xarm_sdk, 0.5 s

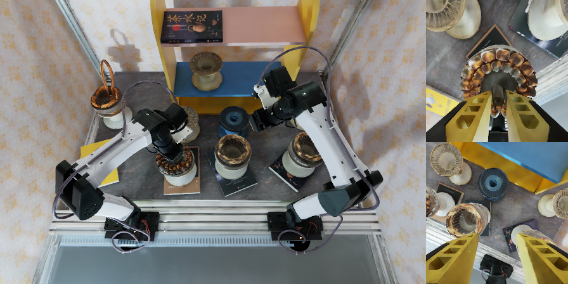R 272 -174 282, 35 16 -92, 43 -90 0, 56. L 204 143 168, 10 -7 -99, -62 -79 0, 18. Camera -177 -13 949, 48 1 -87, 0 -100 -1
right.set_servo_cartesian([271.6, -173.7, 281.6, 179.7, -22.9, 25.7])
right.set_gripper_position(513)
left.set_servo_cartesian([203.8, 142.8, 167.6, -179.9, -6.9, -38.1])
left.set_gripper_position(165)

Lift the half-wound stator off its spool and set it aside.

right.set_servo_cartesian([271.3, -173.9, 281.8, 179.7, -22.9, 25.6])
right.set_gripper_position(514)
left.set_servo_cartesian([206.4, 140.7, 162.5, -180.1, -6.7, -38.0])
left.set_gripper_position(352)
